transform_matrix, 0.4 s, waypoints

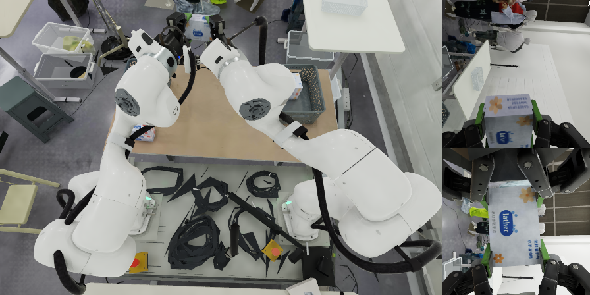R 393 31 580, 92 36 -14, 15 1 99, 55. L 405 98 577, 94 -31 -14, 15 1 99, 55. Camera -221 -24 1069, 42 2 -91, 4 -100 0
right matrix: -0.356 0.150 0.922 0.393 0.933 0.012 0.359 0.031 0.043 0.989 -0.144 0.580; gripper: 0.055
left matrix: 0.306 0.150 0.940 0.405 0.950 0.013 -0.311 0.098 -0.059 0.989 -0.138 0.577; gripper: 0.055

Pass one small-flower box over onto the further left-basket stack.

right matrix: -0.333 0.169 0.927 0.373 0.941 -0.009 0.340 -0.014 0.066 0.986 -0.156 0.577; gripper: 0.082
left matrix: 0.331 0.170 0.928 0.417 0.943 -0.021 -0.332 0.144 -0.037 0.985 -0.167 0.568; gripper: 0.015
